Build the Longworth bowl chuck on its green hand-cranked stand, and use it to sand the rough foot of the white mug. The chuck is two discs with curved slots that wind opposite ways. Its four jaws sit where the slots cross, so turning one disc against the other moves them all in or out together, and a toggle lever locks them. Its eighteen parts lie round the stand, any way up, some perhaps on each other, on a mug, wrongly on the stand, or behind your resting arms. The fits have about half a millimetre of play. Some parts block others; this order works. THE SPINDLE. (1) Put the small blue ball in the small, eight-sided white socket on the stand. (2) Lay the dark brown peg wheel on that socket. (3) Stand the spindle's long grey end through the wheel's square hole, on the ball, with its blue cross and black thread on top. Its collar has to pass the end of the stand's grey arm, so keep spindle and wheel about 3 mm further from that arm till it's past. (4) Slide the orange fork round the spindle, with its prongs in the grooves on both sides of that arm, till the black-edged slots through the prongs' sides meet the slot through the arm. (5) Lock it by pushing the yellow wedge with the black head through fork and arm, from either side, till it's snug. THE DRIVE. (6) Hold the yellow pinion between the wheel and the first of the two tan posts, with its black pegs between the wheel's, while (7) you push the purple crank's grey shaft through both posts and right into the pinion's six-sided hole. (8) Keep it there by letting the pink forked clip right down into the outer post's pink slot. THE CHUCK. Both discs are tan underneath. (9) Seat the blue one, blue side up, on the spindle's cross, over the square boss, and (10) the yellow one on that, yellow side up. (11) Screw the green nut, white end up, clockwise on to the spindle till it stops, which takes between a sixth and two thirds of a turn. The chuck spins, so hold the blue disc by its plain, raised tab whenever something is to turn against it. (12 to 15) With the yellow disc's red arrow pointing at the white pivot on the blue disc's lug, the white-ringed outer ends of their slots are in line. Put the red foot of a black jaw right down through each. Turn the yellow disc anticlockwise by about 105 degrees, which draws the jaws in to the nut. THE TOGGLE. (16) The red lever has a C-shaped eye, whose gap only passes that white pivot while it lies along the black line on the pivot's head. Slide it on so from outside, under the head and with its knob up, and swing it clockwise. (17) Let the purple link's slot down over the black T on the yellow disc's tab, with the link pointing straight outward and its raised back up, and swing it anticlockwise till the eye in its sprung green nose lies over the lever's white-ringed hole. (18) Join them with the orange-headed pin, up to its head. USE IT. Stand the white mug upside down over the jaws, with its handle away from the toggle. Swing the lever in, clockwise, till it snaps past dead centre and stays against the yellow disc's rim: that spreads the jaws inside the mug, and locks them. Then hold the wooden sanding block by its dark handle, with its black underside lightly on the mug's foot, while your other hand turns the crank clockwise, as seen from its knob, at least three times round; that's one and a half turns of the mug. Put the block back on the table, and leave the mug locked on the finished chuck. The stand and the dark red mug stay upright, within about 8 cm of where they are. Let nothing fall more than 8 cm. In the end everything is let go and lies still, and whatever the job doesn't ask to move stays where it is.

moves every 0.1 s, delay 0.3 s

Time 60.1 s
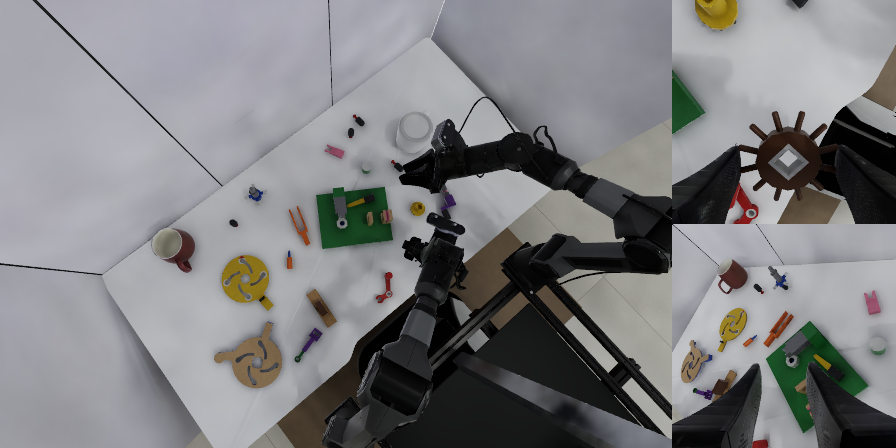C579 R539693322417556499532550580032 L559730279513599510590492458069

L462493503500495499490
L460496505500494500490
L470496504500496500490
L470498504500496500490
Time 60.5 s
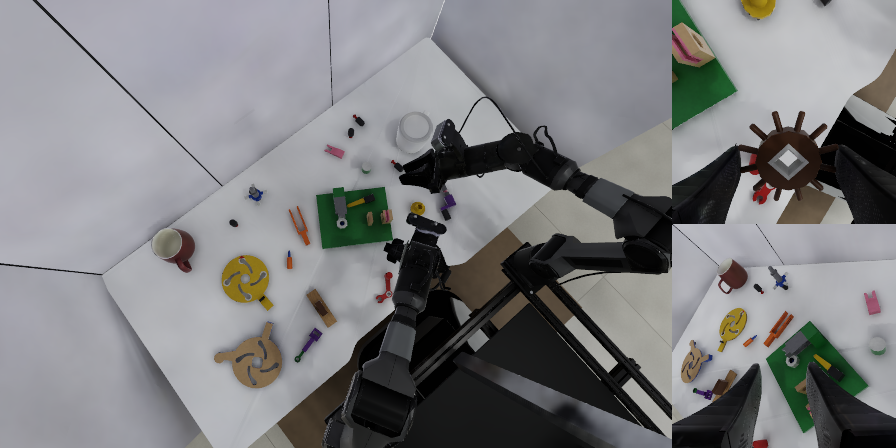C579 R539693322417556499532550580032 L545725280515598511593490465069

L467500505501496500490
L462502506500495500490
L469501506501496500490
L470504508501497501490
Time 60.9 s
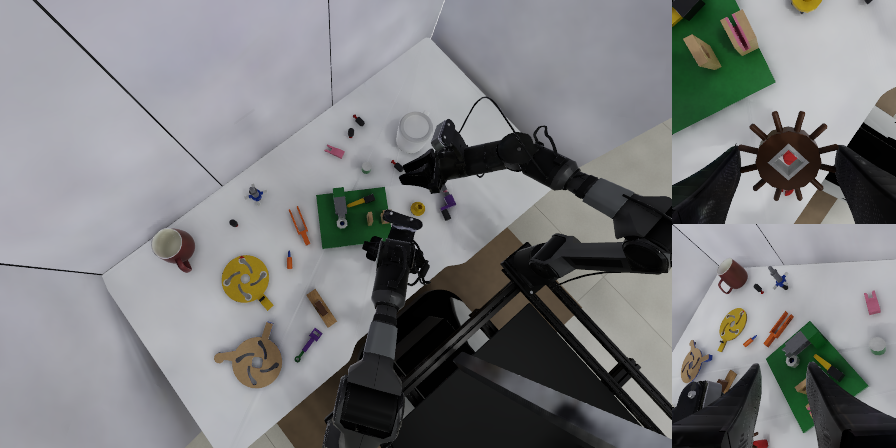C579 R539693322417556499532550580032 L535725281514598512595491469069

L469510510501498502490
L465514512501498503490
L473513510
L477519512499501503490
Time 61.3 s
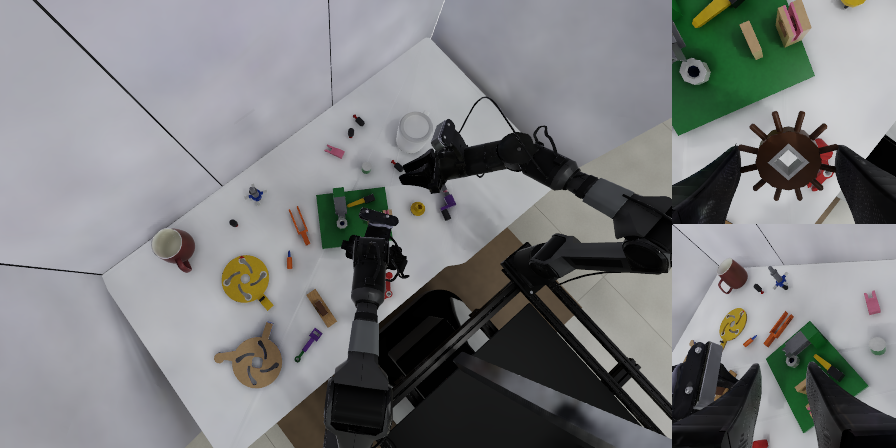C579 R539693322417556499532550580032 L524726283512598513596492474069

L479523515499504504490
L479526517499505505490
L483520514500504504490
L488517513500503503490
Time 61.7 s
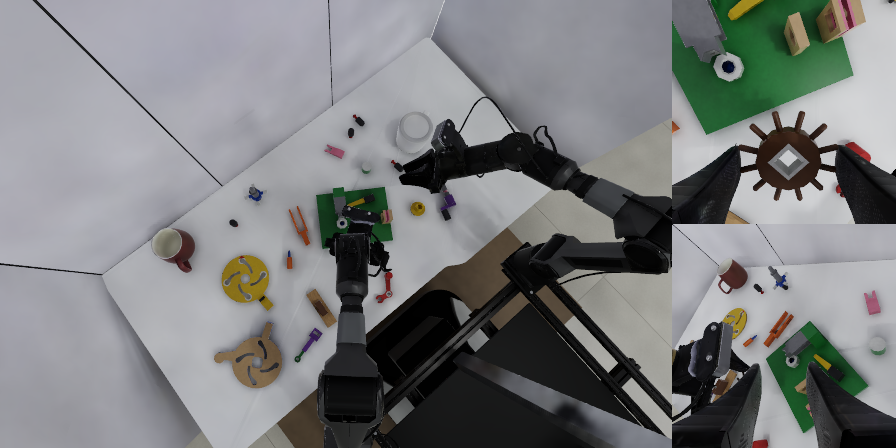C579 R539693322417556499532550580032 L515733286509599511597494475069

L493515513500504503490
L495515512500504503490
L496513510501504503490
L497511509501503502490
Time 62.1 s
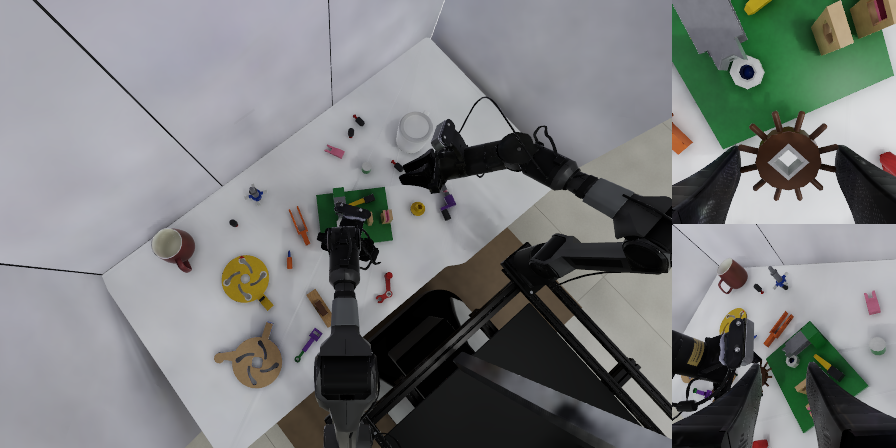C579 R539693322417556499532550580032 L510739289506599509596496472069

L497508509501503502490
L498506508
L497506507
L497506507501502501490
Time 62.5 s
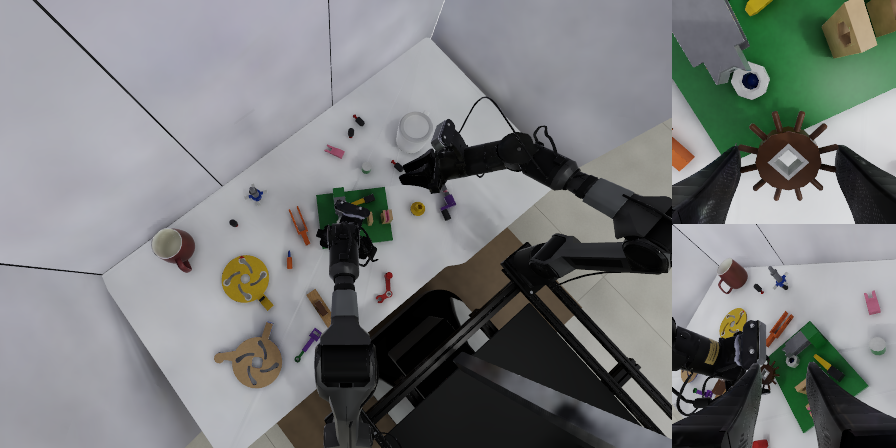C579 R539693322417556499532550580032 L509744290504600508595498469069

L497507507
L498505506
L499503506
L499501505
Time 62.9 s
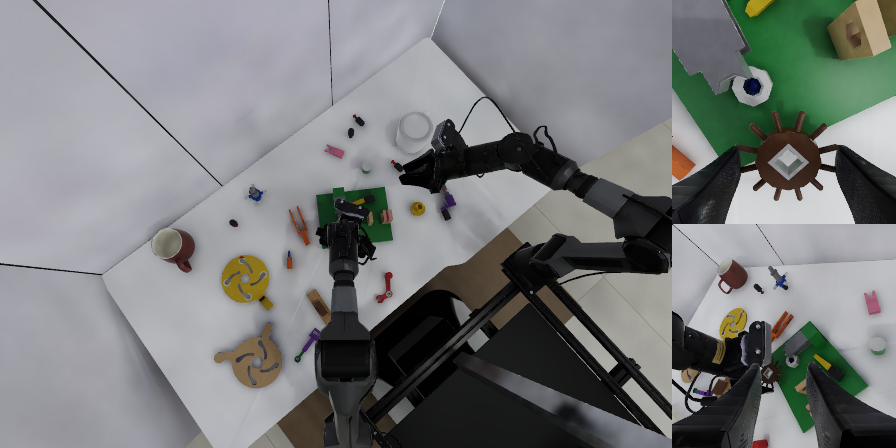C579 R539693322417556499532550580032 L508746291504600507595499467069

L499500505
L500500504
L500500504
L500500503
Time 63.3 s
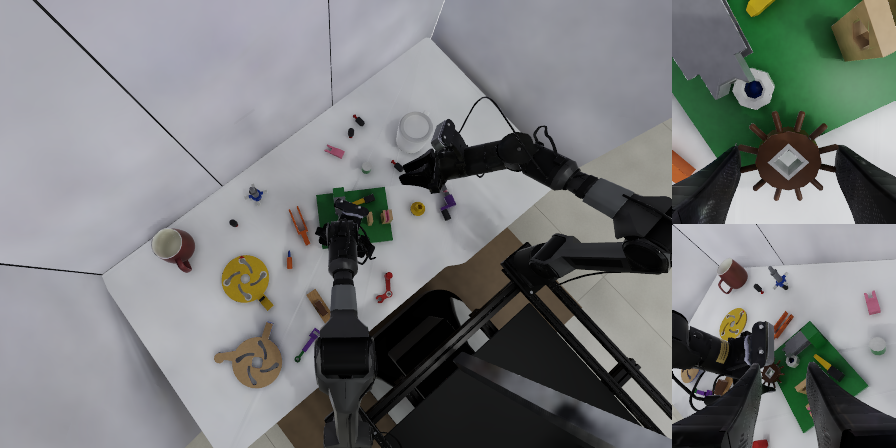C579 R539693322417556499532550580032 L508746292504600508594499467069

L500500502
hold
hold
hold
L500500504
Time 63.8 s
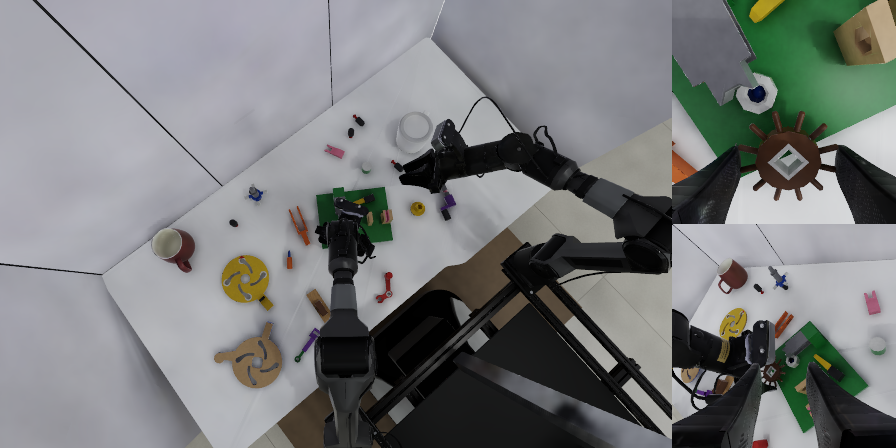C579 R539693322417556499532550580032 L508747293503600508594500467069

L499500509
L498500515499501500490
L498501515
L497501512497500500490
L497501509497500500490
L497501507
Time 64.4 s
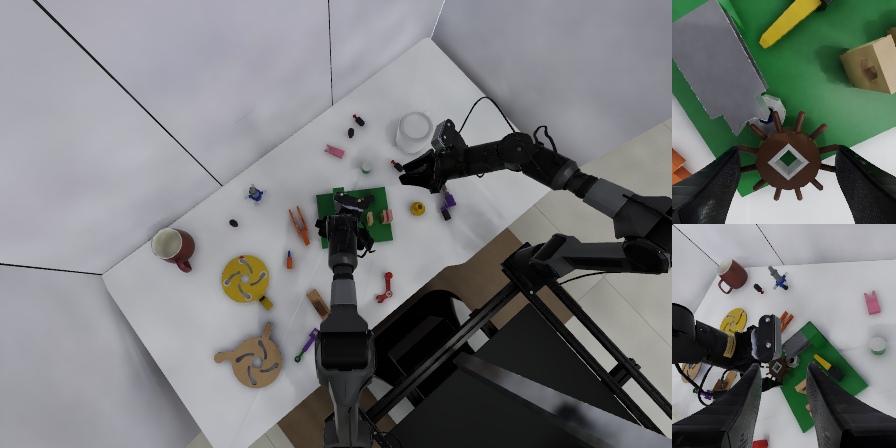C579 R539693322417556499532550580032 L508746299503599511594501466069

L497501505
L498501504
L498501503
L498502501
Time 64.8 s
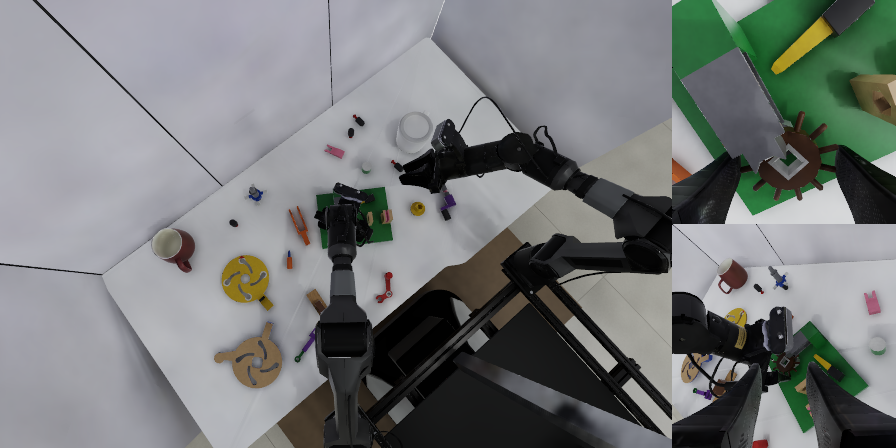C579 R539693322417556499532550580032 L507747303503599511594500465069

L498504499
L498504497
L498503496
L499502496
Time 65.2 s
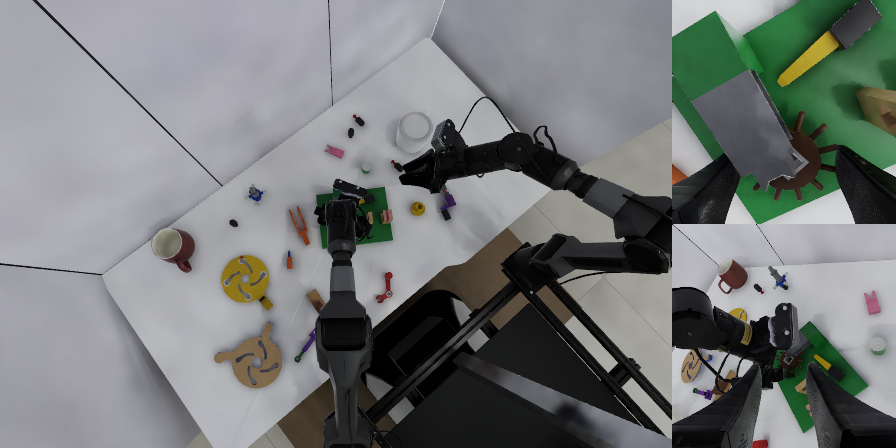C579 R539693322417556499532550580032 L507748305503599510594500465069

L499501496
L499501496
L499501496
L499501496
L499500497
L499500497
L499500498
hold
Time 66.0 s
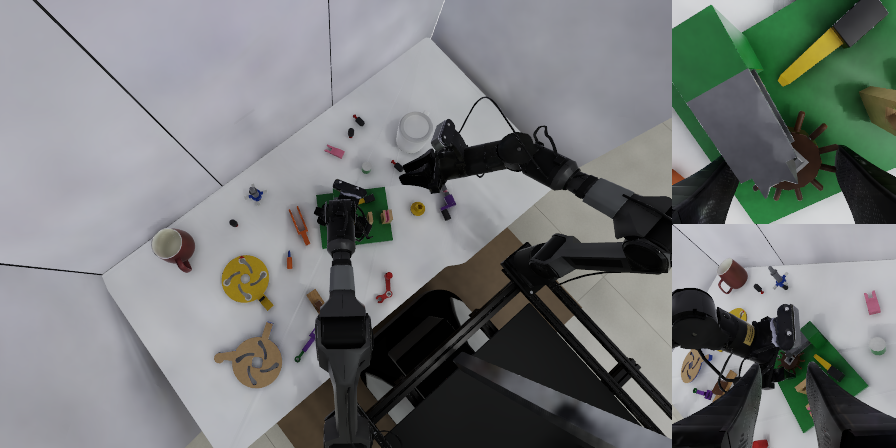C579 R539693322417556499532550580032 L507749305503600509594500465069

L500500499500500500517
L500500499500500500517
L500500499500500500511
hold
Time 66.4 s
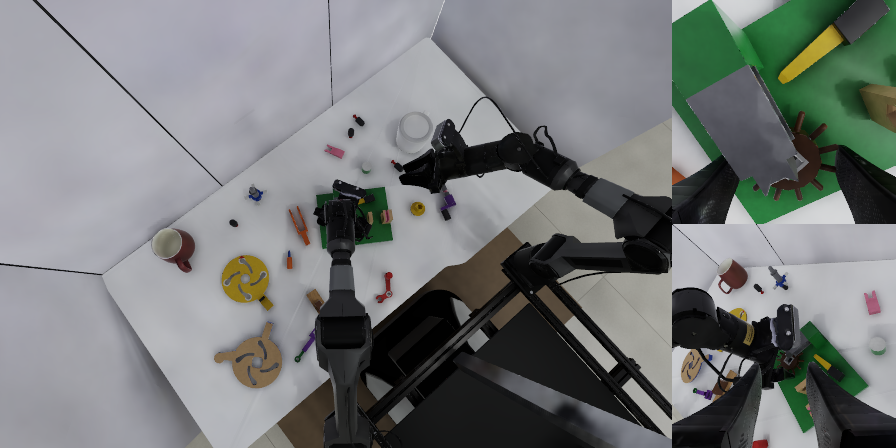C579 R539693322417556499532550580032 L507749304503600509594500466073

hold
hold
hold
hold
hold
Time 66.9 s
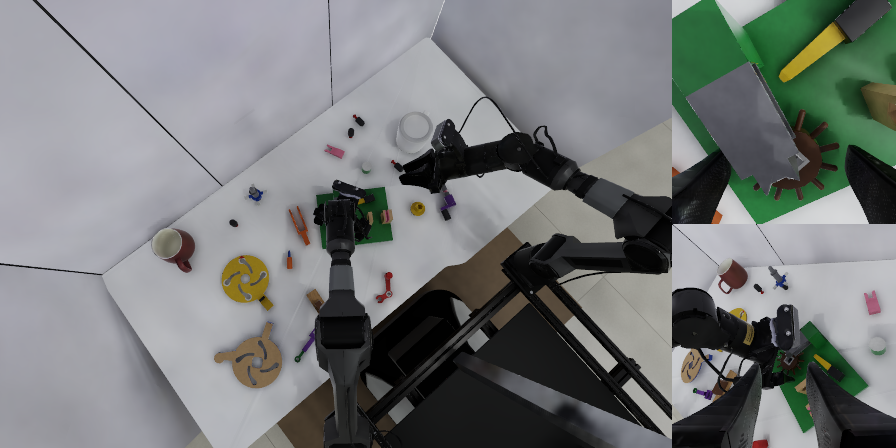C579 R539693322417556499532550580032 L507749304503600508594500466084

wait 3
L500495500
L500491500
L500481499
L499473498
L497466501502499500500
L495463505504498500500
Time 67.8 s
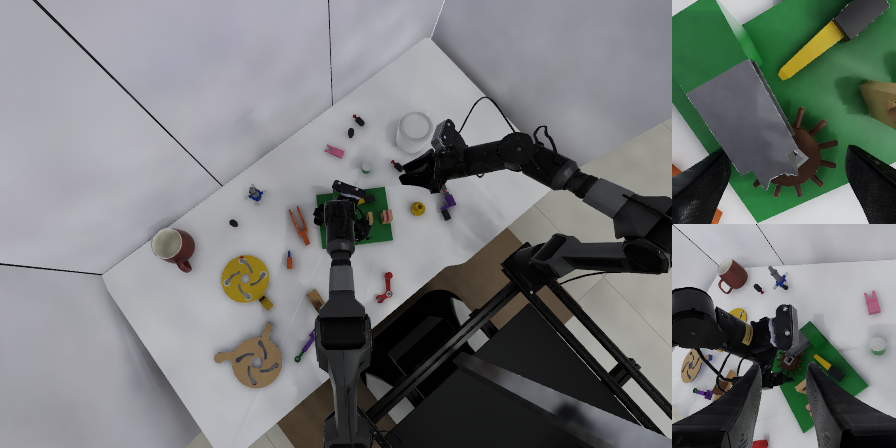C579 R539693322417556499532550580032 L507747303503600508594499466084

L489464511507496500500
L484465515509494500500
L473466522513489500492
L463467526516485499492
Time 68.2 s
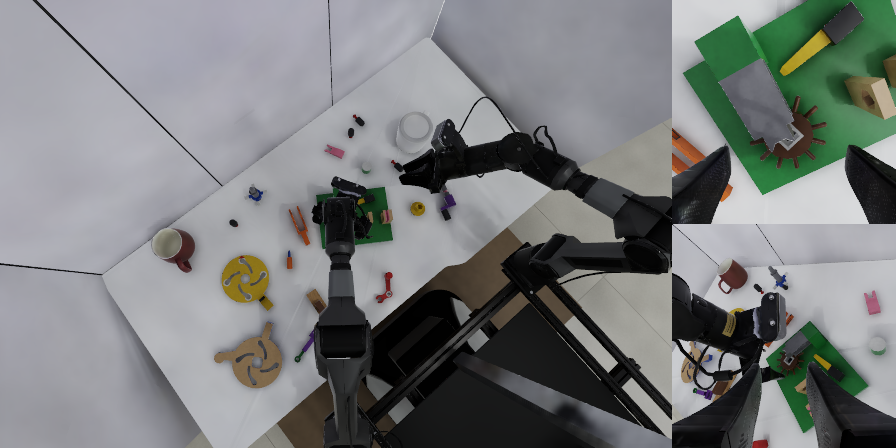C579 R539693322417556499532550580032 L506737304503599511594500466084

L448472530519480499500
L437475534521477499500
L430482533522475499500
L427488530521475498500
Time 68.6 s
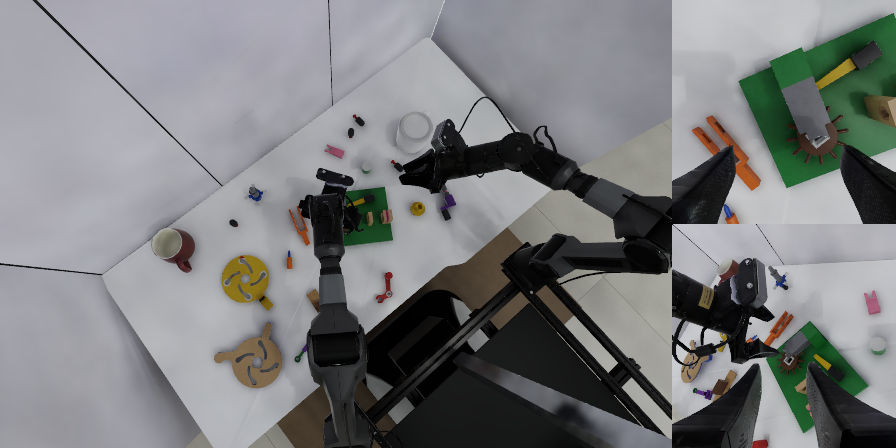C579 R539693322417556499532550580032 L492728311500597526598505483077

L427501523518476498500
L428511518516477497500
L438526511511479497500
L446536506508482496500
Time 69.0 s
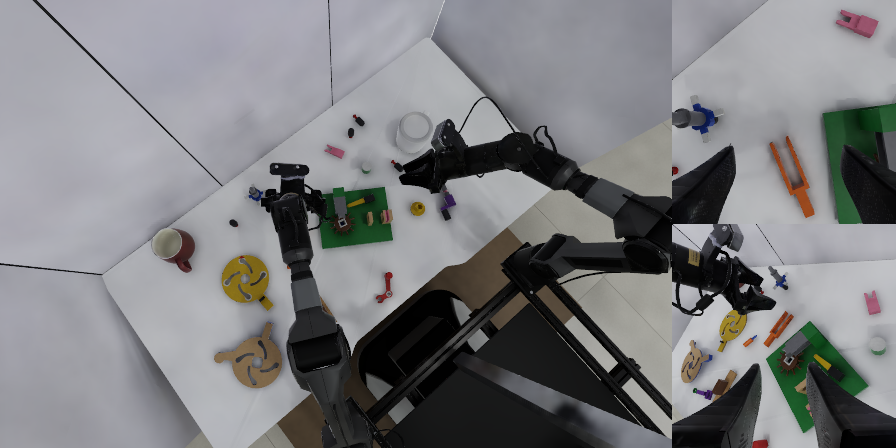C579 R539693322417556499532550580032 L471724318491590542600506507077

L464534504505487496500
L477529503503491497500
L490516504503495498500
L497507505503497499500
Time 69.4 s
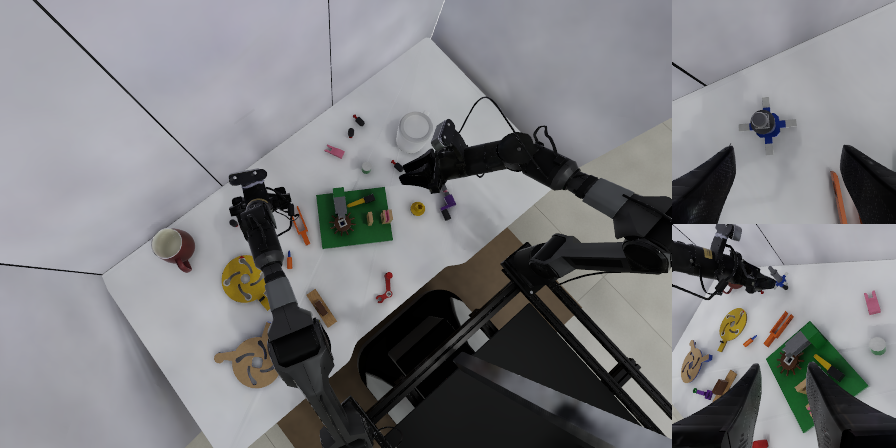C579 R539693322417556499532550580032 L451734318485587546596502528077

L499503505503498499500
L500502505
L500502504
L500502504
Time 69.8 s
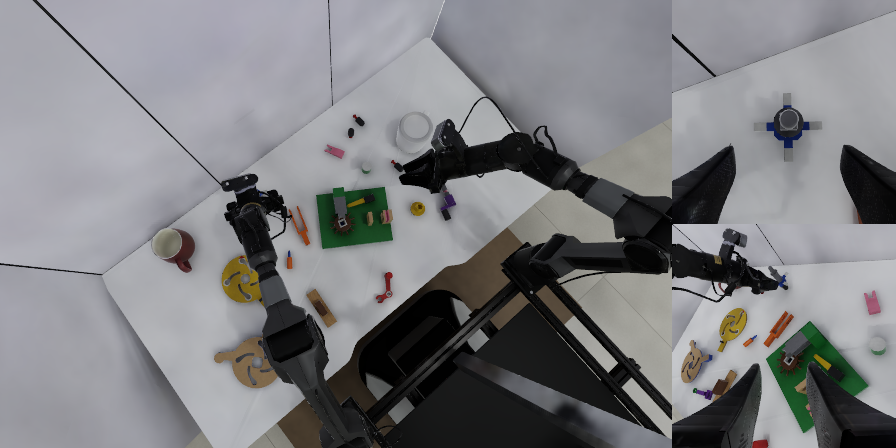C579 R539693322417556499532550580032 L449738318484587546595501531077

L500503503
L500503502
L500502501
hold
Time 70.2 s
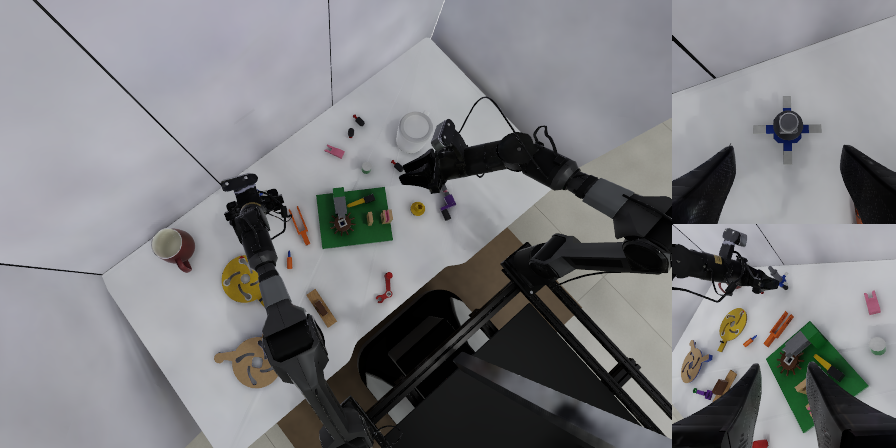C579 R539693322417556499532550580032 L449738319484587547595500532077

hold
hold
hold
L499502502
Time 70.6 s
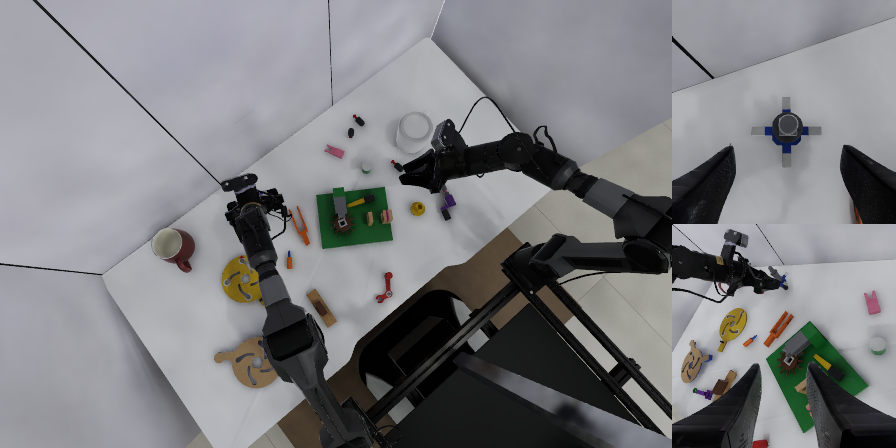C579 R539693322417556499532550580032 L449738319484586548595500533077

L499505504
L498510508
L497512511500501500500
L498510510
L499509508
L499508506
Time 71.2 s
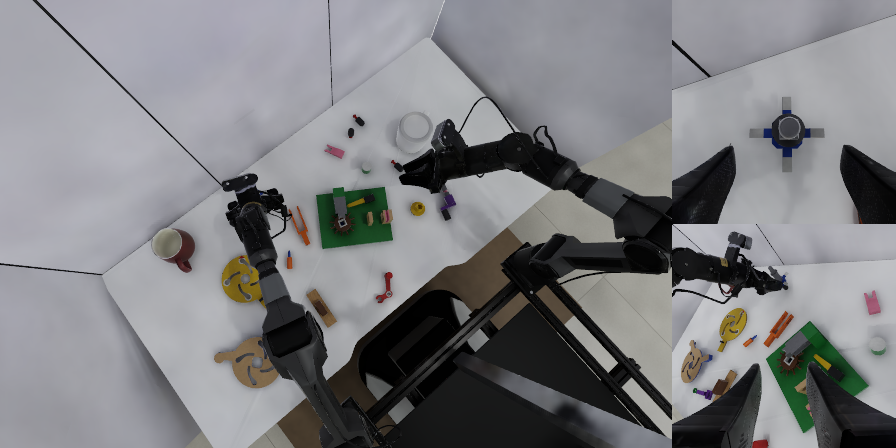C579 R539693322417556499532550580032 L448742321484587547594499533077

L500506505
L500506505
L501505504
L501505504
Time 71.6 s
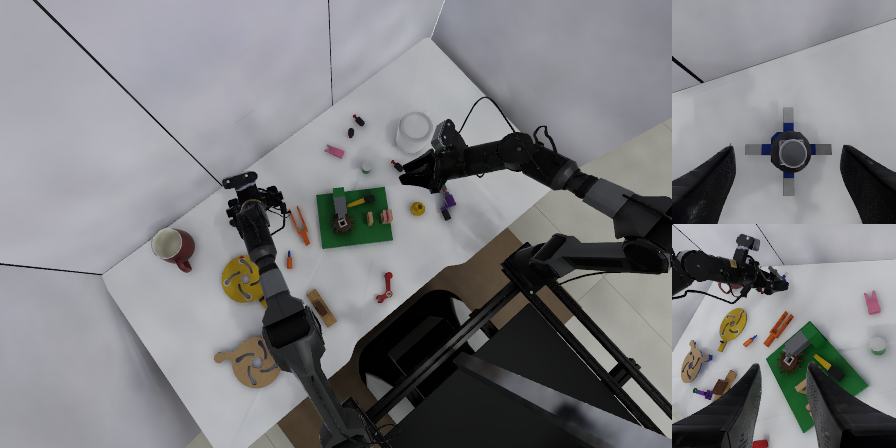C579 R539693322417556499532550580032 L447746323484586548594499533077

L501506504
L501503503
L502501501
L502498500
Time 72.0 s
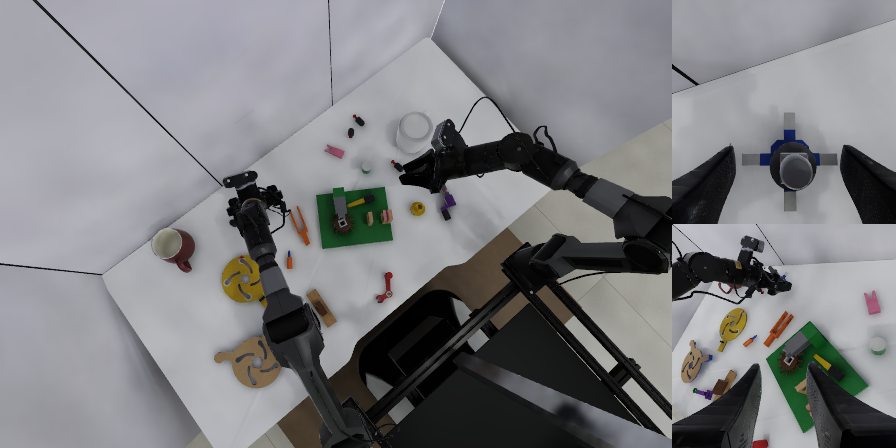C579 R539693322417556499532550580032 L447748325484586548594499533077

L502497500
L502497500
L502497500
L502498500
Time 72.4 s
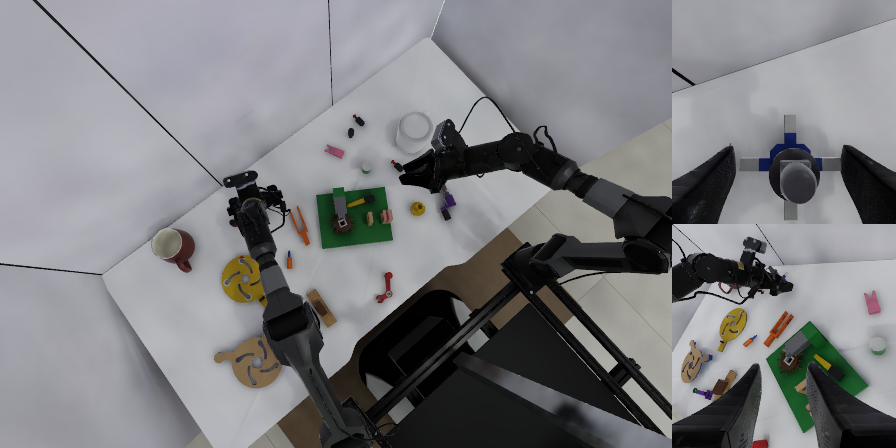C579 R539693322417556499532550580032 L447749325484586548594499533077

L502498500
L502499501
hold
hold
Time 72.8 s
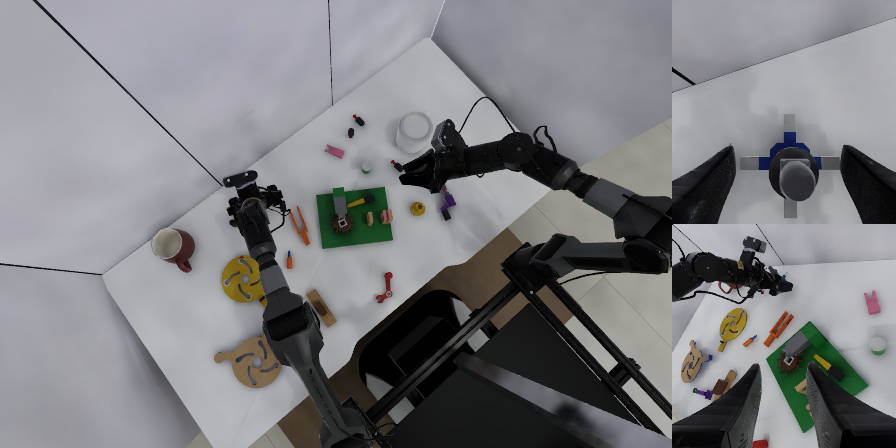C579 R539693322417556499532550580032 L447749325485587547595499533077

hold
hold
hold
L500500500500500501477
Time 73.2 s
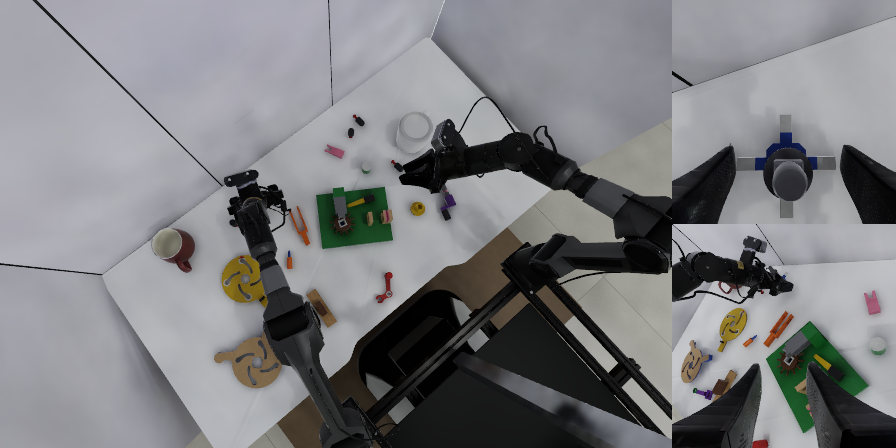C579 R539693322417556499532550580032 L448749325485587547595499532077

L499500499500500501477
L500500500500500500488
L499500500500500500491
L499500499500500500491
L499500499500500500491
